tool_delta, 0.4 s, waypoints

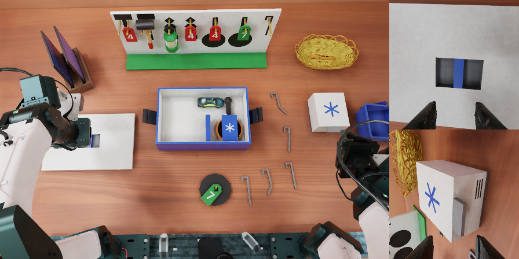R 371 708 208, 1 59 81, 4 80 -59, 37. L -306 703 217, -7 98 20, 100 7 6, 34. Camera 795, -1 95 32, 100 1 0

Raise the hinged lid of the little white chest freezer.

R497504501500498504499 L503500525497493503499
